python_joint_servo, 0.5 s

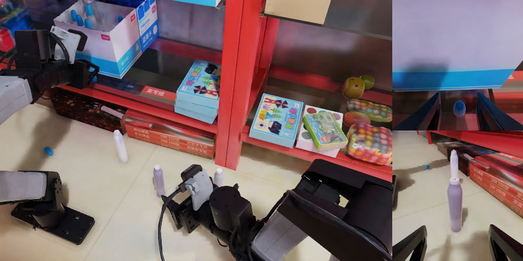R joints 72 99 19 66 6 2, 139 50 91, 40 88 -25, 91 -41 0, 69. L joints 21 56 39 -11 18 10, 328 388 212, 89 0 -46, 0 -100 0, 41. Camera -221 -142 736, 63 25 -74, 38 -93 0
right.servo_j([1.253, 1.724, 0.324, 1.144, 0.103, 0.027])
right.gripper.move(0.069)
left.servo_j([0.363, 0.985, 0.673, -0.191, 0.318, 0.169])
left.gripper.move(0.041)

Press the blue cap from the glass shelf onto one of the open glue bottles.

right.servo_j([1.207, 1.819, 0.379, 1.211, 0.005, -0.005])
left.gripper.move(0.040)
